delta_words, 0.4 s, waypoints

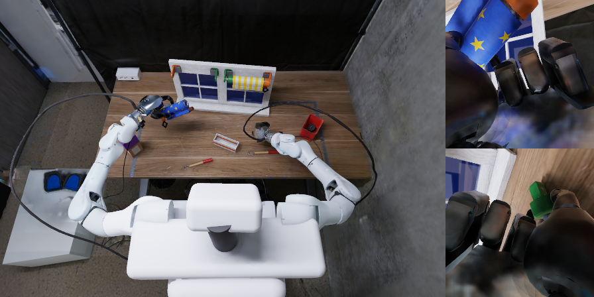R 209 1283 764, 35 71 61, 87 1 -50, 34, tips -24 -140 244, -23 -186 245, -5 -142 145, 20 -138 143, 37 -147 131. L -266 1057 764, 56 79 25, -7 -25 97, 40, tips -45 142 232, -45 193 230, -20 155 132, 0 156 130, 15 166 116. Camera 1308, -1 89 46, 100 2 0

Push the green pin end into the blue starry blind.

R up 36 near 2 tipaway 0 close 23i500499500r500500500 L right 0 close 25t500500500i500500500
